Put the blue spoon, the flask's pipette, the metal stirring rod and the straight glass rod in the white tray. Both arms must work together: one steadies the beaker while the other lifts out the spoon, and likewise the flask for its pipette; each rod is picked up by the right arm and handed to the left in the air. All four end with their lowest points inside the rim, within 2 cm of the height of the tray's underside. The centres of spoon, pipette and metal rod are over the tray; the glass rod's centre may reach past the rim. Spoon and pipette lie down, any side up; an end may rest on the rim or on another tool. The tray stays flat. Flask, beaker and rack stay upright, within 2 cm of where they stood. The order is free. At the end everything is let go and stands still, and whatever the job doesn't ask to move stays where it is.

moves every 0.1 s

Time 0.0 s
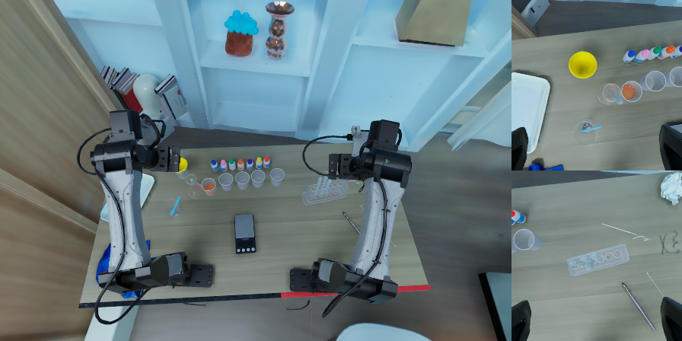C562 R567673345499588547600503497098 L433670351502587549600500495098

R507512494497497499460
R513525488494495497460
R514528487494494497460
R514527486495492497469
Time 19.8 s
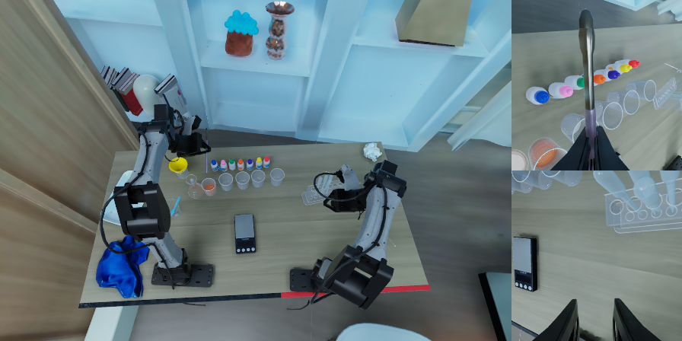C562 R560705329456586524590542516028 L459704379560575528580442484006

R534520481493491490500 L463500504502502509495
R540522480492491489500 L457500505502502511495
R532519482492492492500 L464499503502502509495
R532519483493491492500 L465501499501503509495
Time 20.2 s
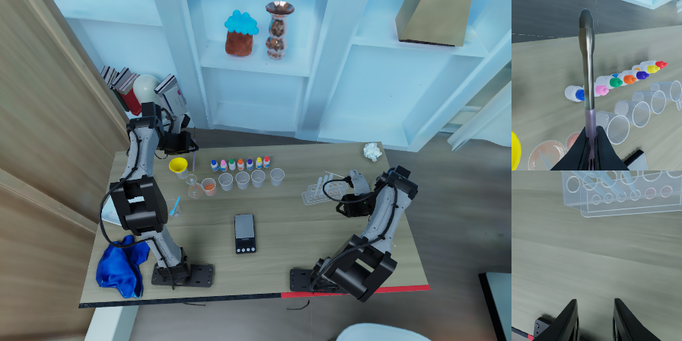C562 R571710326464591519593533519028 L447706382553580529585450484006

R535519484494490491500 L463502496501503510495
R541522484494490490500 L456504496500502511495
R532519486494491492500 L464502496500502509495
R532520486494490492500 L465503493499503509495
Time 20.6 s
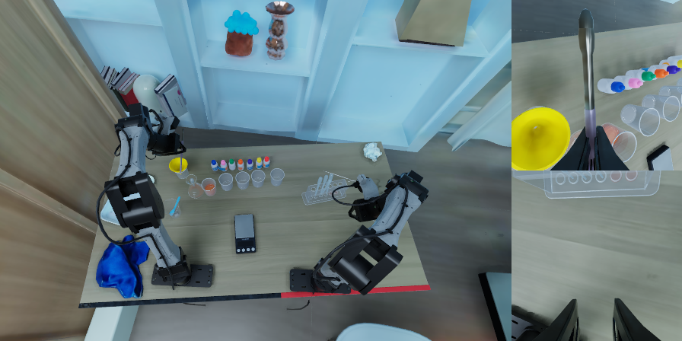C562 R582714324471594516594524524028 L436709382546584528589457485006

R534521486494490492500 L464504490499504510495
R540524485494490491500 L458506488498504511495
R532521486494491493500 L464504490498503509495
R531522486494490493500 L466505488498504509495
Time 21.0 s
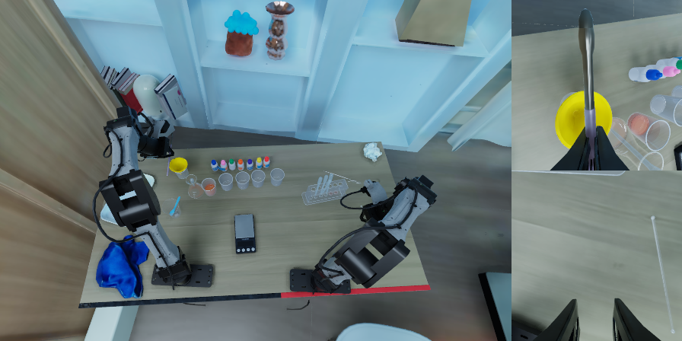C562 R594720322481597513594514531028 L424712380537589526593466485006

R533524486494490493500 L466505485497504509495
R538528485493489492500 L461507482496504510495
R530524486493491494500 L467505484497503508495
R529525487493490494500 L467507483496504508495
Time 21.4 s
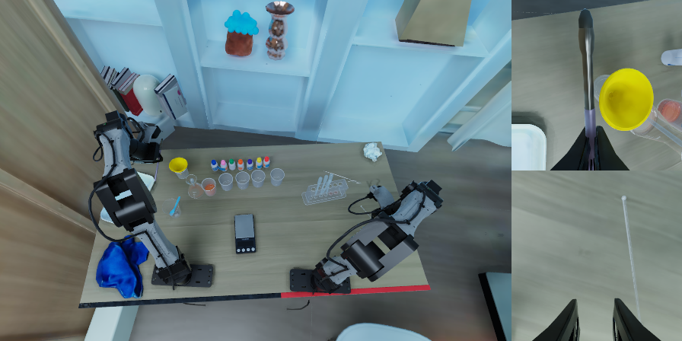C562 R604725321488599511593507537028 L414716376530592523595473485006

R530527487493490494500 L467508480496505508495
R534533486492489494500 L463511477494505508495
R527529486493491495500 L470509479495504507495
R521526487493491496500 L472511478494505507495
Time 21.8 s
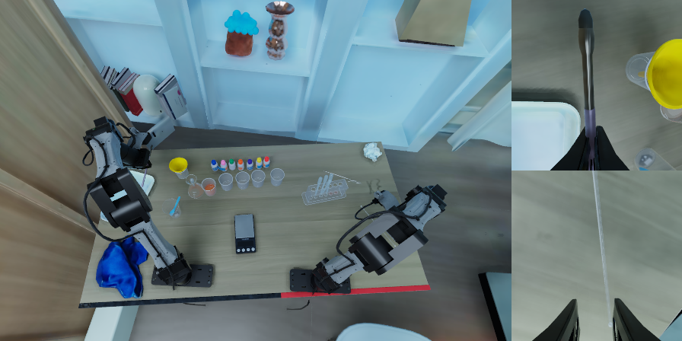C562 R614732319495600507589501545028 L403720371523595519597480484006

R516524487493492497500 L472512476494506507495
R514528486492492499500 L468517472492506507495
R509527485492494501500 L473515476493504505495
R503521485492496502500 L473517476493505506495
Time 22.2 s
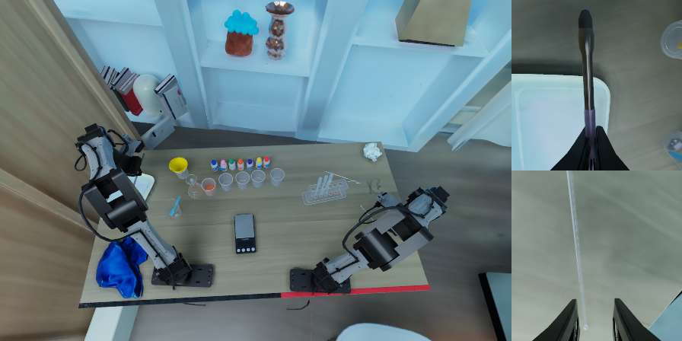C562 R621737319502600506586495551028 L393725365516598513597487482006

R498516485493497503500 L473517476494506506495
R495515485493498504500 L468520473493506507495
R493515484493499505500 L473516478494504506495
R492515484493499505500 L474517480494505506495
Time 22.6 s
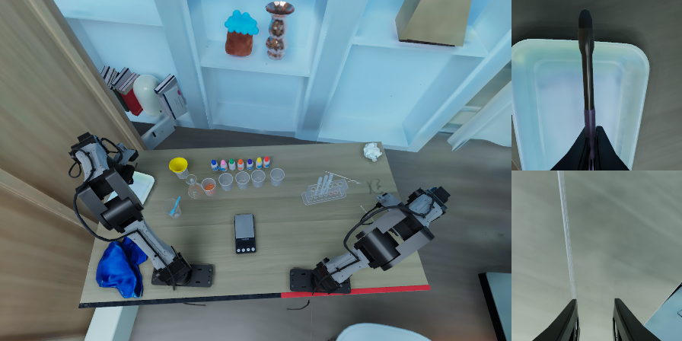C562 R623737320504600506585493553028 L384730359510599507598492479006

R491514484493500506500 L477516482495505506495
R490514484493500506500 L478516482495505505495
R490514484493500506500 L480515482496504504495
R490514484493500506500 L483511485496503503495
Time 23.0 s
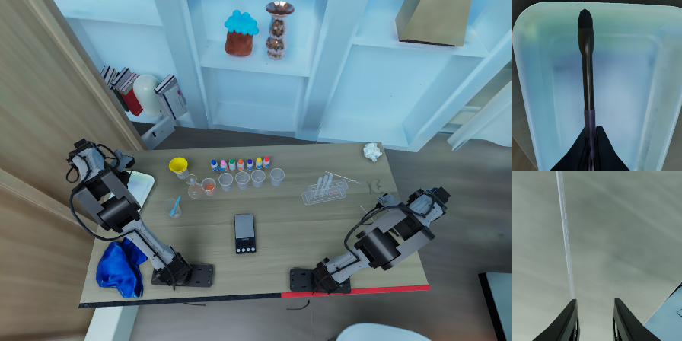C562 R623738319504600505584494553028 L377735355504600503597497477006

R490513485493500506500 L488507490497503502495
R491509489495500505500 L491506491497503502495
R493504493497500503500 L492505491498502501495
R495501496 L493505491498502501495
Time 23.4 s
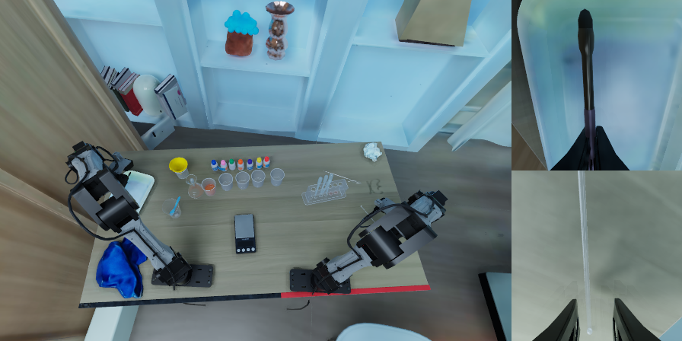C562 R621741316499600501585500553028 L374737353501600502597499475006

R497499498 L493505490
L493506490497502500495
R500498501 L494506490497502500495
R501498501 L496505491497501500495
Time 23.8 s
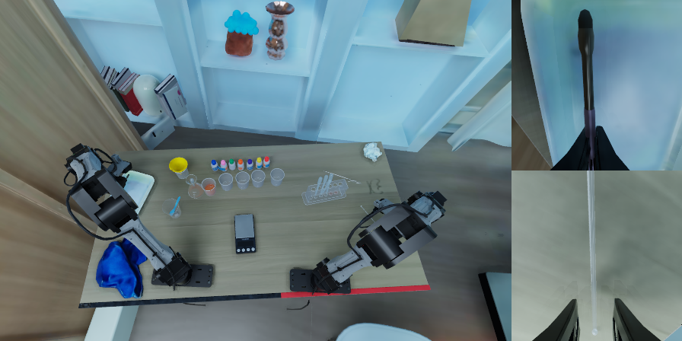C562 R620741315498600500585502553028 L372739352499600500597501474006

R501498501 L498503493
R501498501 L499501494
R501498501 L500500494
R501498501 L501500494
R501498501 L501500494
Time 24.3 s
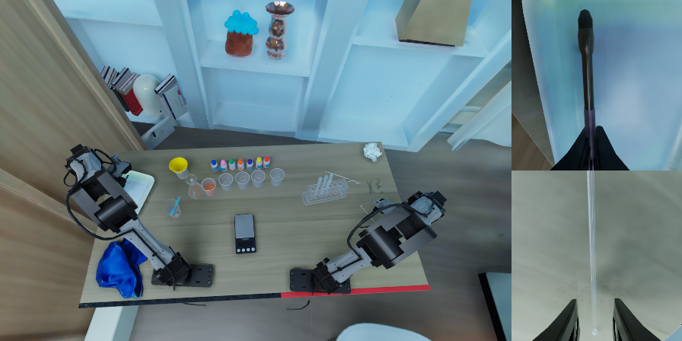C562 R620741315498600500585502553028 L371739352498600500596502474006

R501498501 L501500495
R501498501 L502500495
R501498501 L502500497
R501498501 L502499498
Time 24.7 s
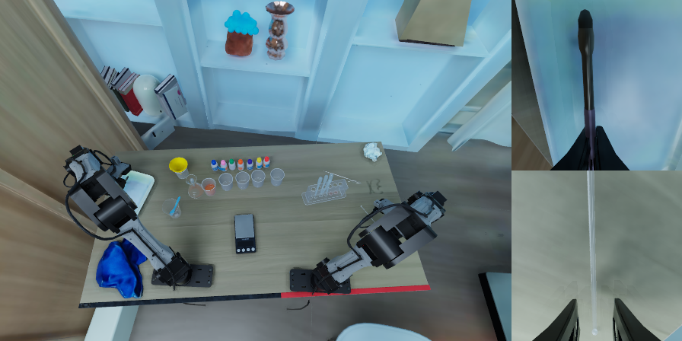C562 R620741315498600500585502553028 L371740350499600499596500473006

R501498501
R501499501
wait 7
R501505499 L500504501
R501509498 L500507501
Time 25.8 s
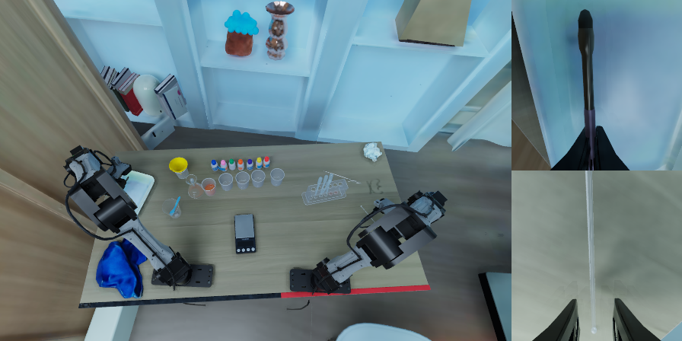C562 R620741315499600500585501553028 L372740350500600498596499473006

R500512496 L501509501
R499512496 L501511500
R500512498500500500500 L502511500
R500512499 L501511501
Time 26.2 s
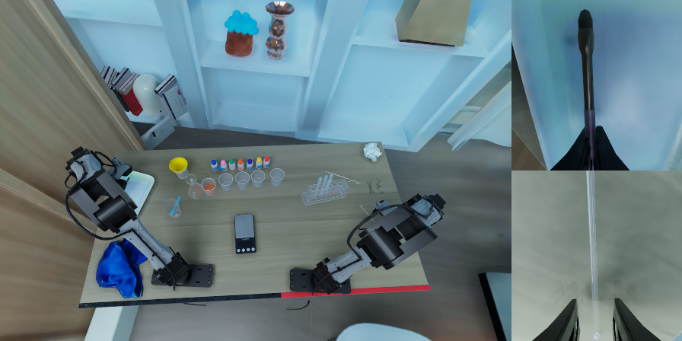C562 R620743314500600501585500552028 L372741350500600498596500473006

R500514499 L501511501
R499513499 L501510501
R499512499 L502508501
R499511499 L501507501
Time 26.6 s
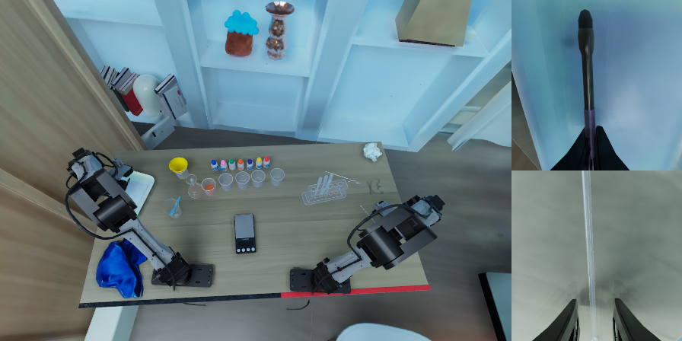C562 R621744314501600501585498552028 L372743350500600499596500473006

R498511498 L501506501500500500514
R497510498498500503500 L502506501500500500509
R497510498498500503500 L502505500500500500506
R497510498498500503500 L502505500
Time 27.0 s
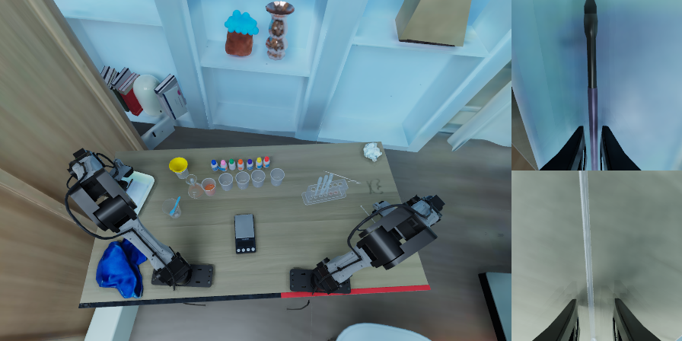C562 R621744314501600501585498552028 L372744350500600499596500473014

R497510498498500503500 L501503501
R497508498
R499504499
R499503500500500501472
